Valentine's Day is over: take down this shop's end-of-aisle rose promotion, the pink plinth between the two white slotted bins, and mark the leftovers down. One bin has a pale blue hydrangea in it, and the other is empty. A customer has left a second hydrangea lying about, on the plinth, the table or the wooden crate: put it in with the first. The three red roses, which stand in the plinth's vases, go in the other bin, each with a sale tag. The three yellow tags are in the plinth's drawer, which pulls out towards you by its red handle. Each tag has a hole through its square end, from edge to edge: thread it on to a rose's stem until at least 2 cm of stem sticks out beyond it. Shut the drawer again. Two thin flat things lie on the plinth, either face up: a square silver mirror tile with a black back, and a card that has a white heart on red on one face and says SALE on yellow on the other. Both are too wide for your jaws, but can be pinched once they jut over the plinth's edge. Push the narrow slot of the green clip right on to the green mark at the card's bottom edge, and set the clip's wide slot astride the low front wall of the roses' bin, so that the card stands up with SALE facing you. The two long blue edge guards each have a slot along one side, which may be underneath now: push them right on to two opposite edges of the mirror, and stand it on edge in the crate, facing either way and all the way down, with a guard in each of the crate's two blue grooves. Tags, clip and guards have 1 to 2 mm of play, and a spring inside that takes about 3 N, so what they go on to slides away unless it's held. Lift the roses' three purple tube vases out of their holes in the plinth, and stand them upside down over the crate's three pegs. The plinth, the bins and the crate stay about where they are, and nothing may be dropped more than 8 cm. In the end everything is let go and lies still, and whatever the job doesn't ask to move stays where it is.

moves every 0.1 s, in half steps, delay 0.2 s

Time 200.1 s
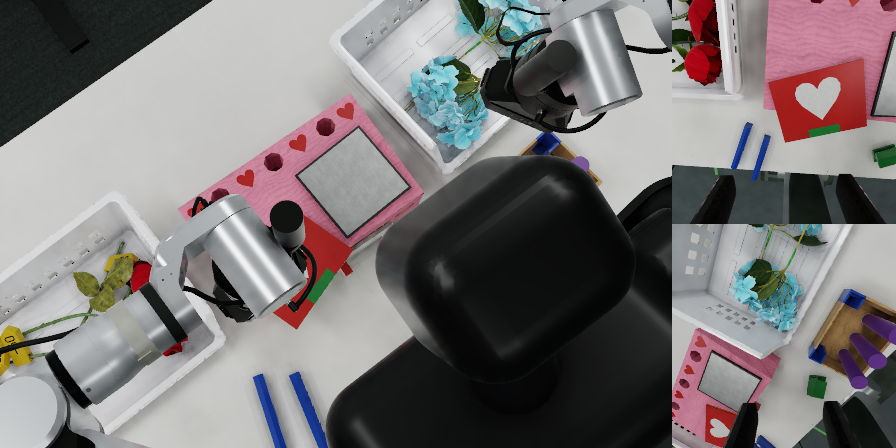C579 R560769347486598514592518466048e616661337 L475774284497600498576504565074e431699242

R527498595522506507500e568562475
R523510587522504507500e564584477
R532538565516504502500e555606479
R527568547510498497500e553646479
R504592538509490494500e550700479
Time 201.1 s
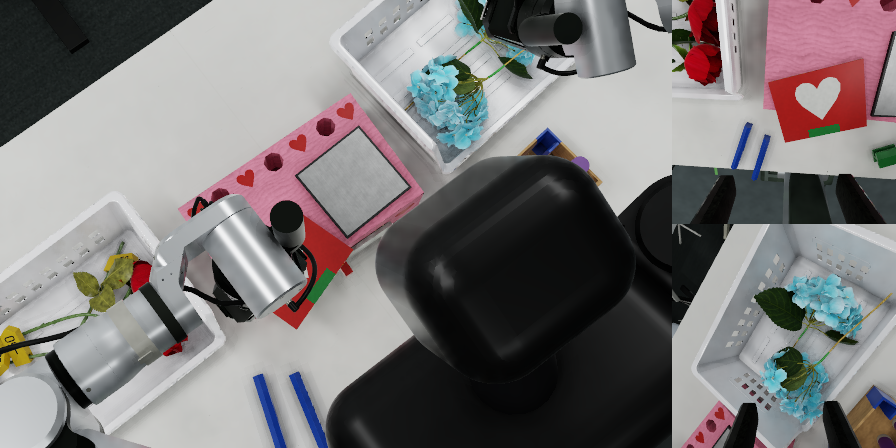C579 R557779376481590539596525487048e616683340 L475774284497600498576504565074e431699242

R302620392500442490500e411810435
R314570386503446490500e396726432
R333520410512448491500e392648441
R352494428516450495500e401602450
R373486437518456496500e411572455
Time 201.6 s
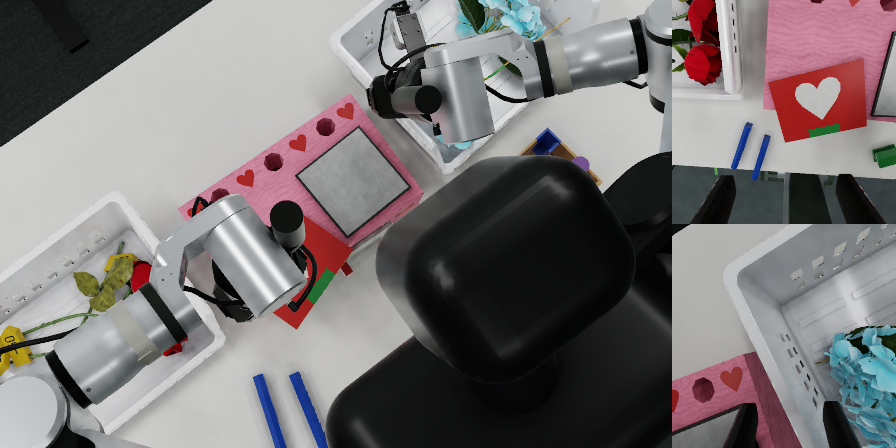C579 R515800358475591535592511537048e594720342 L475774284497600498576504565074e431699242

R400482447518466496500e426550463
R426484458514476498500e444532471
R455488474507486500500e467518481
R480492493504492501500e491522481
R493496500e507532478
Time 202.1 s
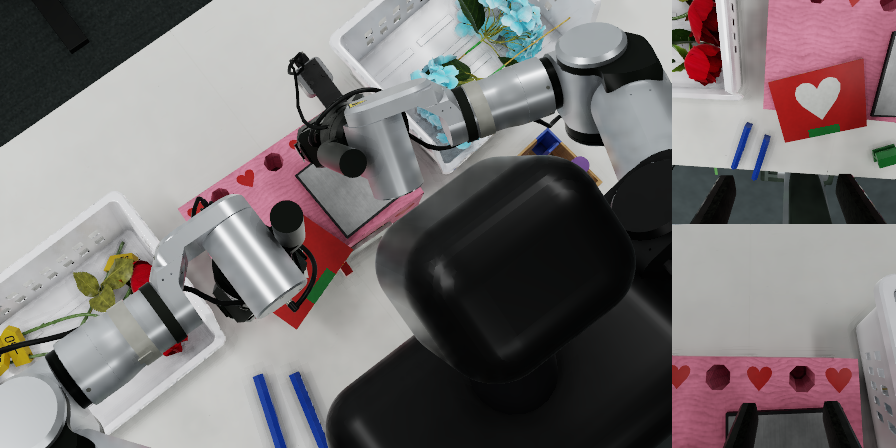C579 R494797347469587539578500562048e575728338 L475774284497600498576504565074e431699242

Re509534474
Re509534474
Re509534474
R498508499500498500527
R500514500500494500527
R500516503500494500515e492476514
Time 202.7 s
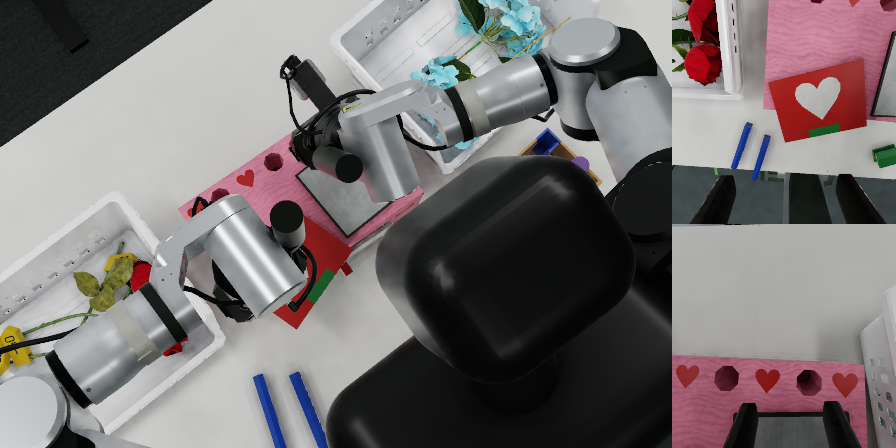C579 R493797347468587539577500563060e573726339 L475774284497600498576504565074e431699242

R502518504500494500500e489468519
R500512510501492498500
R500512507501494498500
R501516506500494500500
R500518503500492500500e489476512
